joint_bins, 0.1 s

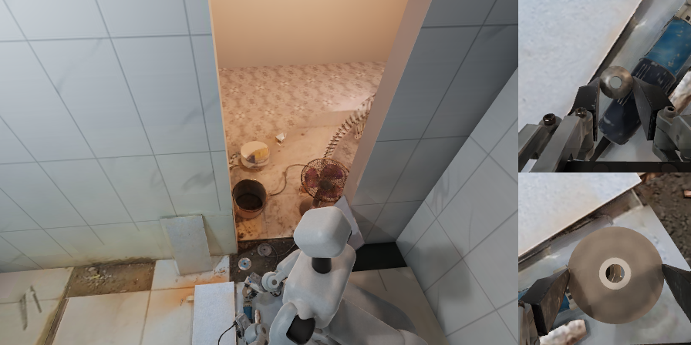R joints -50 69 -40 102 77 -23 72, 328 14 123, 44 6 -90, 13 -99 0, 78. L joints 48 -23 49 -119 -72 14 -40, 267 199 134, 43 -16 -89, -35 -94 0, 27. Camera -31 517 1768, 35 -60 -72, -87 -50 0

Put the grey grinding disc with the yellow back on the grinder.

128 129 126 126 125 128 125 156 128 128 128 128 128 128 128 30
